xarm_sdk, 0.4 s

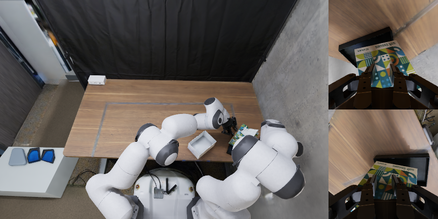R 372 -572 136, 48 14 -87, -74 59 -31, 28. L 451 -446 143, -18 -62 -77, 75 -59 29, 28. Camera -128 -2 1236, 56 1 -83, 2 -100 0
right.set_servo_cartesian([372.3, -572.3, 135.6, -160.3, 22.9, -120.6])
right.set_gripper_position(283)
left.set_servo_cartesian([450.6, -446.0, 143.3, 159.0, 34.7, 39.6])
left.set_gripper_position(277)

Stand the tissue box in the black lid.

right.set_servo_cartesian([371.3, -542.6, 129.5, -160.6, 24.1, -120.1])
left.set_servo_cartesian([434.2, -467.8, 124.5, 158.4, 35.1, 38.6])
left.set_gripper_position(278)
